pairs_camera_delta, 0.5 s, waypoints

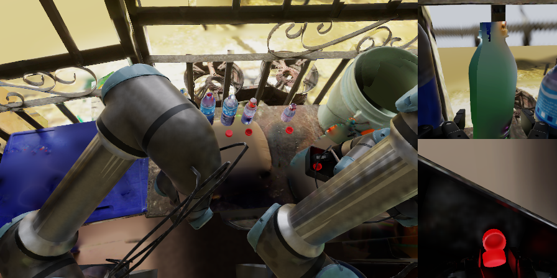R 431 88 929, -19 26 95, -98 0 -20, 40. L -93 -114 912, -2 -65 76, 100 4 6, 75. Camera 867, 5 -46 -89

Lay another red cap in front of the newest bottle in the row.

R: position x=+1 y=-1 z=+0 rotation rx=+0.0 ry=+0.0 rz=+0.0 grip=-40 | L: position x=-31 y=+52 z=-58 rotation rx=-11.0 ry=+2.9 rz=-1.1 grip=-1
